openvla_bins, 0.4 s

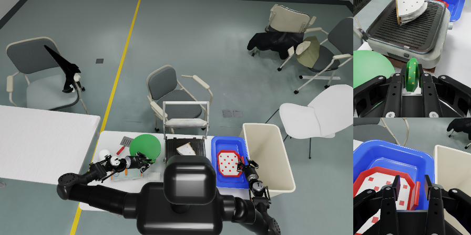R 462 291 1343, -3 -50 87, 98 -20 -8, 41. L -167 282 1231, 68 15 72, 36 79 -50, 22. Camera 1423, 2 -55 -84

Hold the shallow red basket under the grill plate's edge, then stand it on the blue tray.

141 149 142 125 118 154 118 128 128 128 128 128 128 52
